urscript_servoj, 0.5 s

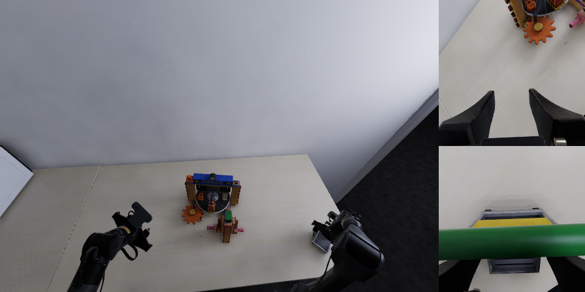R joints -44 110 -61 -1 49 3, 232 -524 30, -3 3 -100, -71 -70 0, 84. L joints -8 55 -55 0 64 34, 227 267 270, 53 -7 -84, -59 -75 -31, 46. Camera -40 7 971, 69 -4 -72, -3 -100 2
servoj([-0.7616, 1.9229, -1.0674, -0.0169, 0.8520, 0.0552]) # right
rq_move(41) # right
servoj([-0.1455, 0.9590, -0.9601, -0.0025, 1.1160, 0.5982]) # left
rq_move(137) # left

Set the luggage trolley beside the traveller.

servoj([-0.7602, 1.9319, -1.0581, -0.0179, 0.8333, 0.0583]) # right
rq_move(38) # right
rq_move(135) # left
